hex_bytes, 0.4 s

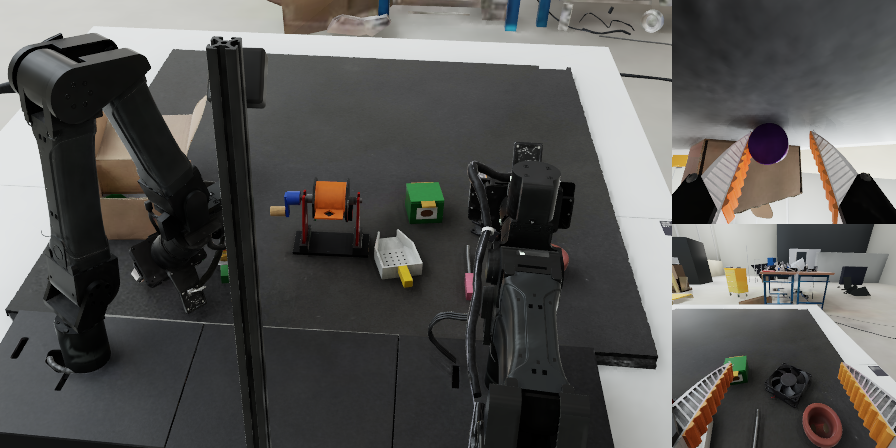R 262 612 951, 15 10 98, 99 -2 -15, 90. L -289 795 975, -45 76 47, -73 -1 -68, 46. Camera 813, 0 59 81, 100 0 0

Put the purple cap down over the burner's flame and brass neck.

8008008008008008000008007FB7FD8067FF7F67C8
